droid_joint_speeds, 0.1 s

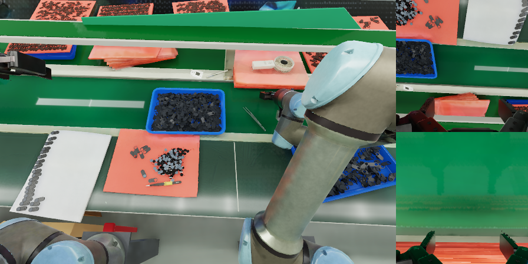R joints 70 -51 123 -207 -77 -12, 667 -342 13, 71 -2 -70, 3 100 0, 88. L joints 73 -126 111 -105 -81 -16, 381 368 433, 50 1 -87, -3 100 0, 87. Camera 79 -9 755, 46 2 -89, 2 -100 -1

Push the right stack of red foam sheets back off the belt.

[0.07, 0.06, -0.28, 0.21, -0.04, 0.05, 0.00, 0.00, 0.00, 0.00, 0.00, 0.00, 0.00, 0.00]
